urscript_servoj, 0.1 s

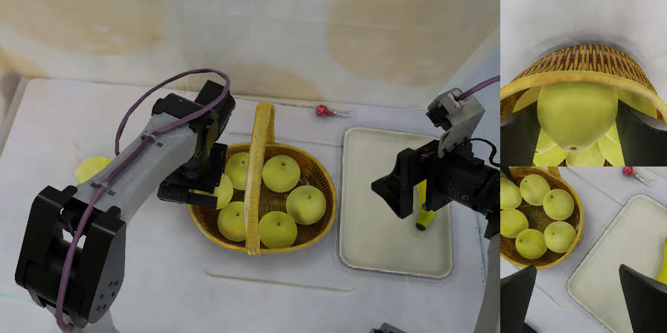R joints -25 66 69 -61 -47 -36, 263 -232 245, 64 51 -57, 50 -84 -19, 84. L joints -26 108 82 -66 -3 -106, 304 58 71, 0 6 -100, 99 -17 -1, 69. Camera 3 4 864, 40 -2 -92, -1 -100 2
servoj([-0.4412, 1.1554, 1.2104, -1.0652, -0.8276, -0.6297]) # right
rq_move(8) # right
servoj([-0.4460, 1.8777, 1.4226, -1.1446, -0.0565, -1.8461]) # left
rq_move(52) # left

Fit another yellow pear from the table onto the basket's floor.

rq_move(6) # right
servoj([-0.4459, 1.8728, 1.4180, -1.1355, -0.0531, -1.8508]) # left
rq_move(94) # left
